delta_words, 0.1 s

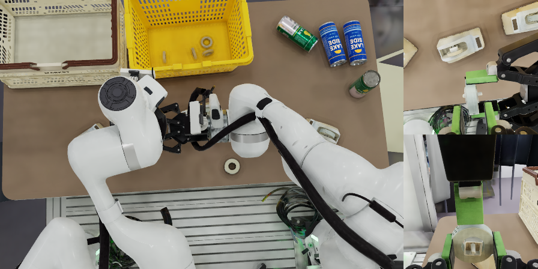R -156 1207 214, -100 0 -6, -6 1 100, 44. L -163 1159 213, -1 100 0, 100 1 6, 24. Camera 1420, -1 99 17, 100 1 0

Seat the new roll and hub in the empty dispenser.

R close 40 L right 1 down 13 tipaway 0 close 1
